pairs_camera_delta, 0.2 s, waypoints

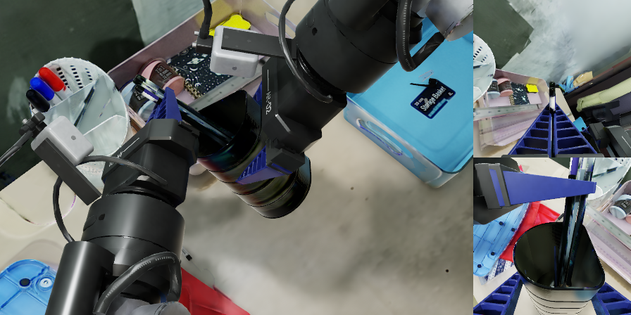R 7 -9 605, -57 51 64, 2 -77 64, 78. L -78 -68 587, 4 -81 59, 63 -43 -64, 5. Camera 724, 0 -46 -89

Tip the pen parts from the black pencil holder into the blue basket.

R: position x=-4 y=-2 z=+0 rotation rx=+0.2 ry=-0.2 rz=+0.0 grip=-41 | L: position x=+1 y=+4 z=+7 rotation rx=-0.3 ry=+0.1 rz=-0.1 grip=-5
